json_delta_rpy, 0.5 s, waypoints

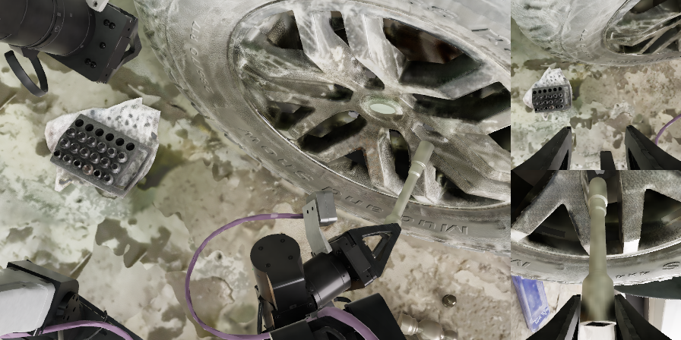R 324 -76 395, 91 -38 -14, 5 -23 97, 21. L 275 269 632, 48 -1 -88, -2 -100 0, 35. Camera 68 -33 1138, 30 19 -93, 54 -84 0

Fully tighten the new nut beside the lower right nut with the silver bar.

{"right": {"position": {"x": 9.7, "y": 7.9, "z": 2.3}, "rotation": {"roll": 2.5, "pitch": -0.5, "yaw": 1.6}, "grip": 0.00}, "left": {"position": {"x": 0.0, "y": 0.0, "z": 0.2}, "grip": 0.40}}
